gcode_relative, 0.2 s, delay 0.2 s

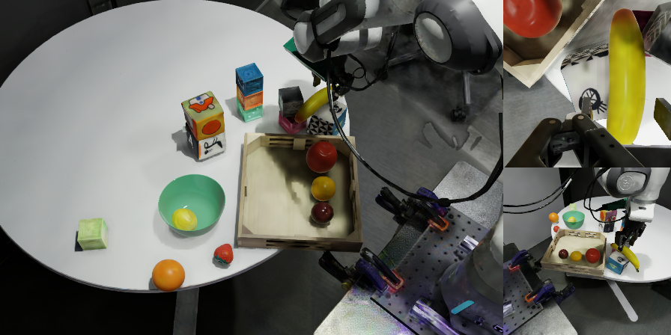R 543 -207 133, -2 2 -100, 98 -19 -2, 63. Camera 85 590 1110, 37 -42 -83, -75 -66 0

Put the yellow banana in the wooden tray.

G91 G1 X-1.0 Y0.4 Z-6.0 A0.1 B-0.2 C0.0 S63.6
